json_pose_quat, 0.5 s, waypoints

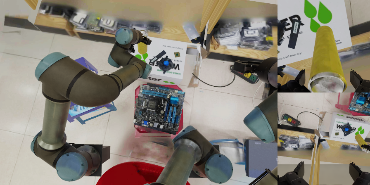R 377 -367 866, 49 0 -87, 1 100 0, 87. L 709 15 419, 43 -25 -87, 50 87 0, 88. Camera 142 -13 1524, 20 4 -98, 0 -100 -4
{"right": {"position": [0.377, -0.367, 0.866], "rotation": [0.255, 0.003, 0.967, 0.000], "gripper": 0.087}, "left": {"position": [0.709, 0.015, 0.419], "rotation": [0.250, 0.251, 0.933, -0.068], "gripper": 0.088}}

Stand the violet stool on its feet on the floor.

{"left": {"position": [0.631, 0.081, 0.545], "rotation": [0.030, 0.429, 0.896, -0.110]}}
